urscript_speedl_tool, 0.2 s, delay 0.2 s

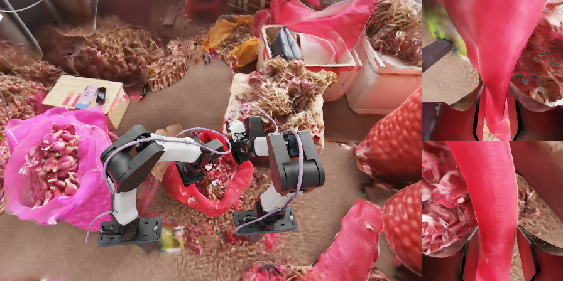R 105 882 468, -33 84 44, 80 0 60, 47. L -95 887 352, -31 94 17, 86 20 47, 25. Camera 1190, -1 85 52, 100 1 0

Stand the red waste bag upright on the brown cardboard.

speedl(in_tool([0.002, -0.004, 0.000, 0.00, 0.00, 0.00]), a=5) # right
rq_move(245) # right
speedl(in_tool([0.005, -0.002, 0.002, 0.00, 0.00, 0.00]), a=5) # left
rq_move(255) # left
